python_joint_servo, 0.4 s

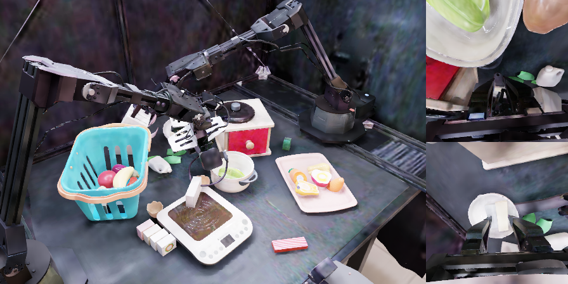R joints -27 34 -12 -12 74 -168, 258 -63 29, 13 -19 -97, -81 54 -21, 38. L joints 9 27 5 29 39 91, 146 -41 40, 36 -30 -88, 26 94 -22, 19. Camera -493 421 624, 63 -51 -58, -63 -78 0
right.servo_j([-0.474, 0.599, -0.214, -0.212, 1.283, -2.940])
right.gripper.move(0.038)
left.servo_j([0.156, 0.472, 0.090, 0.509, 0.686, 1.584])
left.gripper.move(0.019)

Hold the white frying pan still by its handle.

right.servo_j([-0.469, 0.612, -0.198, -0.199, 1.274, -2.938])
right.gripper.move(0.000)
left.servo_j([0.151, 0.477, 0.096, 0.515, 0.684, 1.582])
left.gripper.move(0.017)
